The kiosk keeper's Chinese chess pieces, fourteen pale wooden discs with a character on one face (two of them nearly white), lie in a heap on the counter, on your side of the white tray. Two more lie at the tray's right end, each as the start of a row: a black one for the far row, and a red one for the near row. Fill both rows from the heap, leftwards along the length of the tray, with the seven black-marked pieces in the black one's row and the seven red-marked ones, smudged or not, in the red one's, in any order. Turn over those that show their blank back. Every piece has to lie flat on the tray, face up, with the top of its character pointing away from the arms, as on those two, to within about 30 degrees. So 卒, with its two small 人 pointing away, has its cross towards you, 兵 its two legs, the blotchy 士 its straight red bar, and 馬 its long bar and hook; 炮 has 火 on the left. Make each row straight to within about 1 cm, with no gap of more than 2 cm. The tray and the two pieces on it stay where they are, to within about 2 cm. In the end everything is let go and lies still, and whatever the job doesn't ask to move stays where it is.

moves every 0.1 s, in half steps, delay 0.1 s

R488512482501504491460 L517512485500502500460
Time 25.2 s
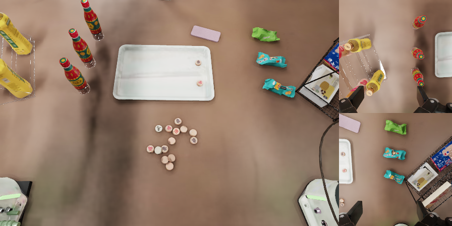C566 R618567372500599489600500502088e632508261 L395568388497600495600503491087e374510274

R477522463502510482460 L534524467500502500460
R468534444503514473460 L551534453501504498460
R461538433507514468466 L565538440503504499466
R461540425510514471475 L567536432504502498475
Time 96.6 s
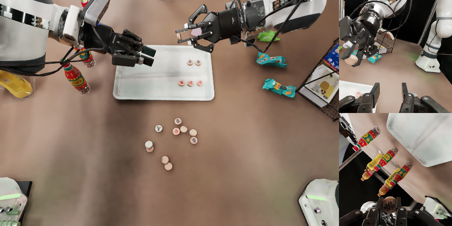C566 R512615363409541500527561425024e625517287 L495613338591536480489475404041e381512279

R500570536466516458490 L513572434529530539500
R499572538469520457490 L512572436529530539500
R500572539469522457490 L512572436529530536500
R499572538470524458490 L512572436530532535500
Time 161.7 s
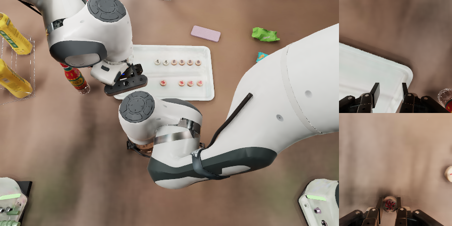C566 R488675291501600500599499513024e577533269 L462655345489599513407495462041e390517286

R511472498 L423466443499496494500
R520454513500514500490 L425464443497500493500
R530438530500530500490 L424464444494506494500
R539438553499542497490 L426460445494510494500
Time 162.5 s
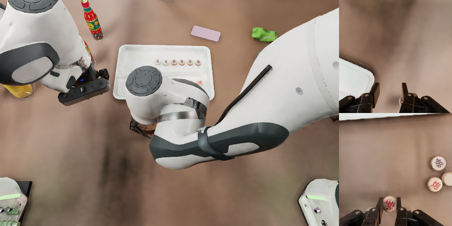C566 R492668306499600501599501486024e581530271 L441644330495600506409498459041e382508255

R545478573495556497490 L462444428490524493500
R537478573497556498490 L484448431490526493500
R535476574497556498490 L498454438490526493500
R530478573495556497490 L503470456492520497500
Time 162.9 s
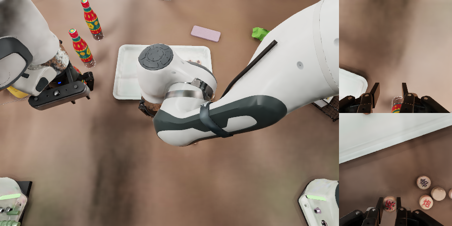C566 R498667319499600502592501461024e583530274 L436636321499600502406500466041e377508239

R527480574495556497490 L505486472494516498500
R525482577495554497490 L502498482494512498500
R522486578495554497490 L503506488493510500500
R521490579494556498490 L503508488493510500500
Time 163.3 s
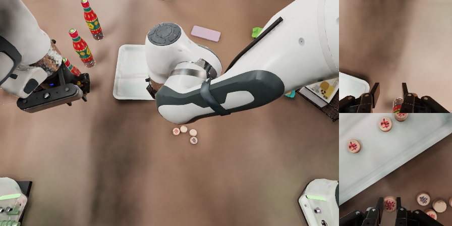C566 R502665330500600502581501441024e584530276 L436634319500600502405501468041e375508234

R518492580494556498490 L505506489494510501500
R518492580496556499490 L507506493496508499500
R516492581496556499490 L508504496496506499500
R517494579494556498490 L507504497
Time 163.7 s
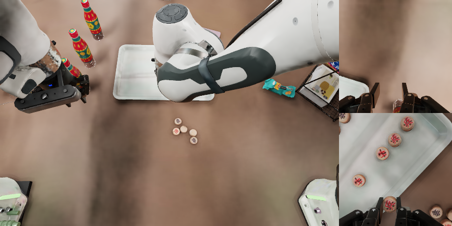C566 R506664346500600502561501421024e583533280 L436634318500600500404500472041e375508234

R513496574494552498490 L506504499
R506498555494540498490 L507502500
R501508542496534499490 L506500502
R499514531496532499490 L506500502
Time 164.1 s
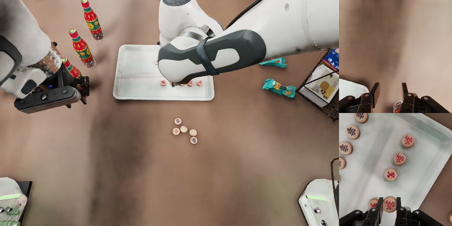C566 R509665357500600501543501410024e582536284 L436635318500600499404500473041e375508235

R499516523496530499490 L503500502
R500514522496526499490
R497506515496520499490
R496506507494514501490
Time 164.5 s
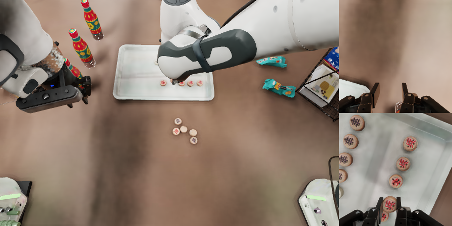C566 R510668360501600501534501406024e581539286 L437635318500600499404500473041e375508236

R493506500494510501490
R492508497494508501490
R492510497496508499490
R492510497497506501490
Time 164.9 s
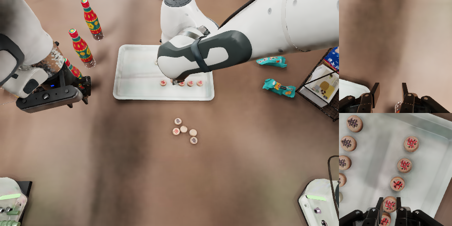C566 R510671361501600501532500405024e580541287 L437635318500600499404500473041e375508236

R491508499497506501490
R489502498496506502490
R488498499496506502490
R488494499498506503490
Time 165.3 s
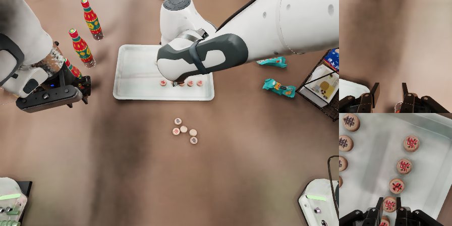C566 R511673361502600500532500405024e579542287 L437635318500600499404500473041e375508236

R489492498498506503490
R489492498498506503490
R489492498498506503490
R493492500
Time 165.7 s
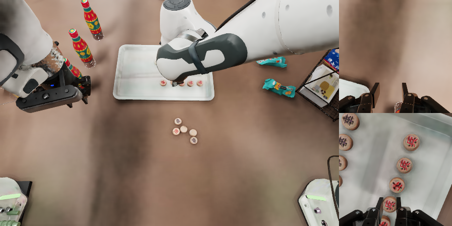C566 R510672361501600500531500405024e579542287 L437635318500600499404500473041e375508236

R496494499
R501496498
hold
R502500497
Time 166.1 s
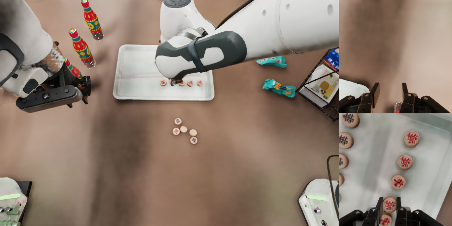C566 R509672361499600500530500404024e579542287 L437635318500600499404500473041e375508236

R502500497
R502500497
hold
hold
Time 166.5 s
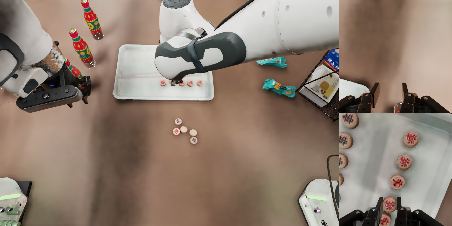C566 R509672360500600499530499405024e579542287 L437635318500600499404500473041e375508236

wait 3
R500506500
R501514503
R501514503
R501512503
R498508503
R497504505
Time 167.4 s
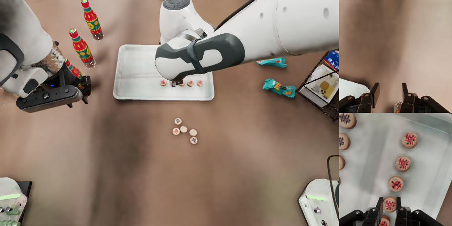C566 R510673360501600499530499404024e578543287 L437635318500600499404500473041e375508236

R497502505
R497502505
R498504503500500500518
R498504503500500500518
R499504502500500500518
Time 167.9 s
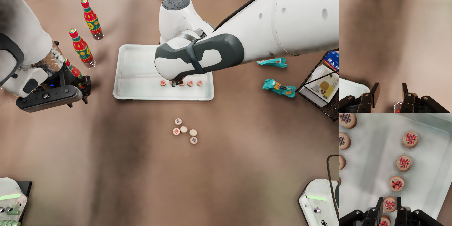C566 R510673360501600499530499404028e578543287 L437635318500600499404500473041e375508236

R499502502500500500510
R501486498500492500500
R502470497500486500500
R508462481500470500500
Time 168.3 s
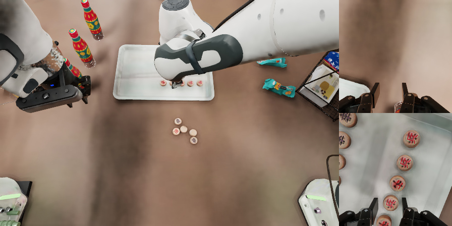C566 R509673361501600499530499405042e578543287 L437635318500600499404500473041e375508236

R517454463500456500500
R526458443498446499500
R535462427498442499500
R539470420499440497500
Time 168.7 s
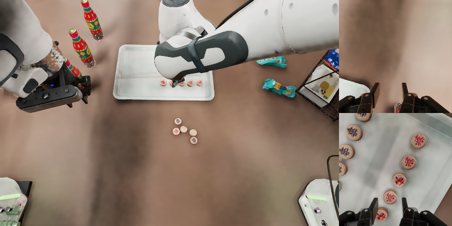C566 R509670358500600499547499412042e580540286 L437635318500600499404500473041e375508236

R542476420501440498500
R541480421502440501500
R541484421502440501500
R540484423503438502500
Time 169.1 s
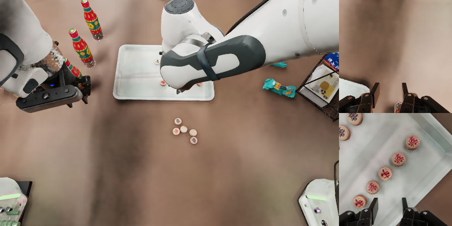C566 R512668349501600498569497427042e583535283 L437635318500600499404500473041e375508236

R541484424503438502500
R541484424503438502500
R543484425503438502500
R543482425503438502500
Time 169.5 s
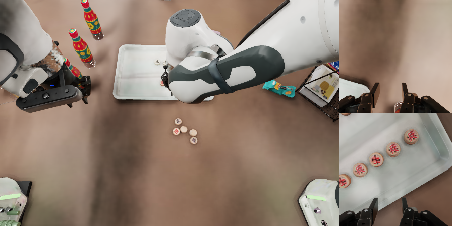C566 R515668340502600498586498449042e586530280 L437635318500600499404500473041e375508236

R540482426503438502500
R540482426503438502500
R540482426503438502500
R542484427503438502500
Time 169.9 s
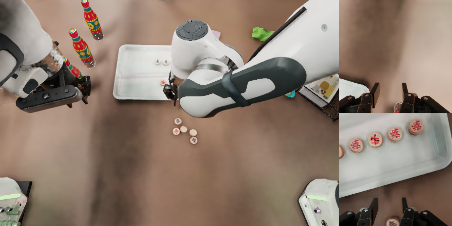C566 R518668330502600498597498474042e590526277 L437635318500600499404500473041e375508236

R542484427503438502500
R541484429503438502500
R541484429503438502500
R541486431503438502500
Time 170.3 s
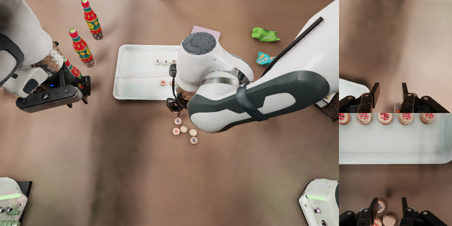C566 R521668321502600498600498501042e593522274 L437635318500600499404500473041e375508236

R540488433503438502500
R536488450505452503500
R533492455505458503500
R531496461505460503500
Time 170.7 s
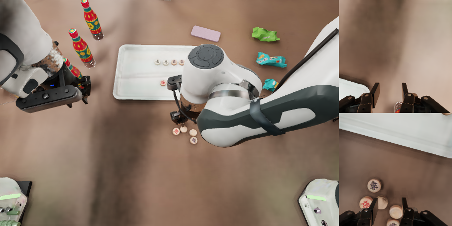C566 R524668313502600498597498525042e596520272 L437635318500600499404500473041e375508235

R528498461503462502500
R527496467503466502500
R522498474505472503500
R519502482505476503500
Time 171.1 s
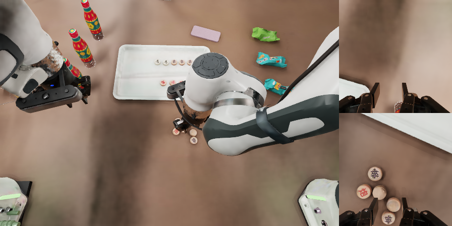C566 R526670308502600498592499540042e597519271 L437635318500600499404500473041e375508235

R519504486505480503500
R516508487503480502500
R516512487503480502500
R513510487503484502500
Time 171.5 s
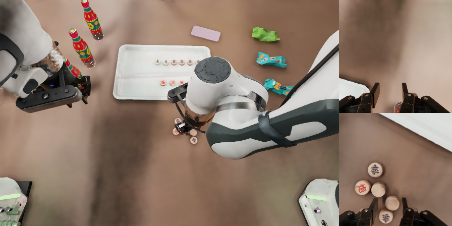C566 R527671307502600499590499544042e597519271 L437635318500600499404500473041e375508235

R511506491503486502500
R508504491503488502500
R508500491502488504500
R508500491502490504500
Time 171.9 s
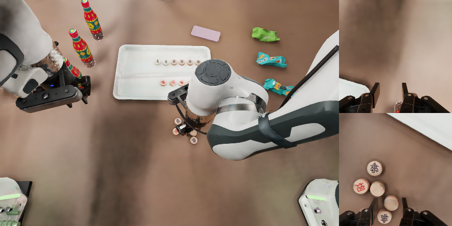C566 R527672307502600499589498546042e596519272 L437635318500600499404500473041e375508235

R508500491502490504500
R510500492503492502500
R509496494502494501500
R505494496
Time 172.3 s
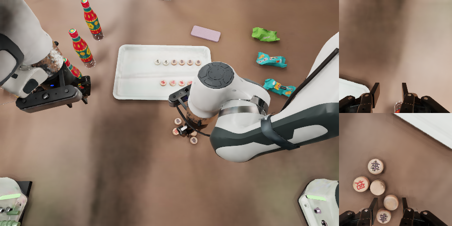C566 R528673306501600500587499549042e597519272 L437635318500600499404500473041e375508235

R503492499
R502492501
R502494501
hold
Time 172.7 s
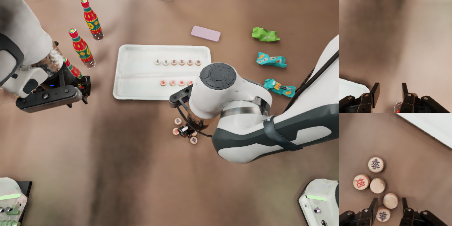C566 R528672306501600500587499550042e597519272 L437635318500600499404500473041e375508235

hold
hold
hold
R500516500 L512484508494488491508
R500530500 L525468517486478481508
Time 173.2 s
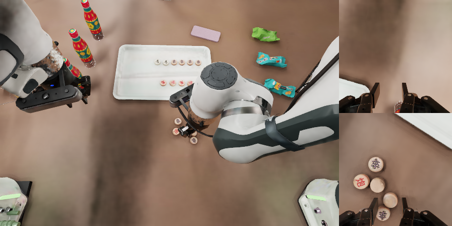C566 R529672306501600500587499550042e598519272 L437635318500600499404500472042e375508236

R500528500 L536454525480470472507
R496526502 L546444529474466468500
R495520504 L550444529471466464500
R494516506 L555444530470466463500
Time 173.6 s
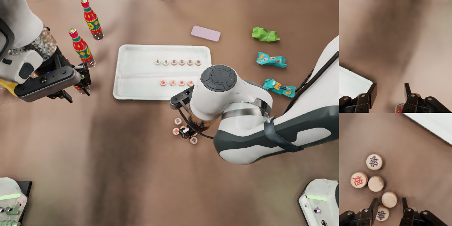C566 R529674305501600500586499551042e597519272 L441628322514599492411509455049e374508237

R493514507 L558450532470466463500
R493512507 L560452533469466464500
R494512506 L562454537469466464500
R494510506 L562454540469466464500
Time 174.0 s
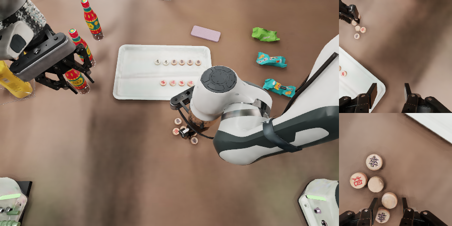C566 R529675305501600500586500551042e596520273 L447620325532593485423517439049e373507240

R494506506502502501460 L563456542467464463500
R492502504500502500460 L562456544467464463500
R494500501501502498462 L561458546467464463500
R497500498501502498471 L560458550467464463500
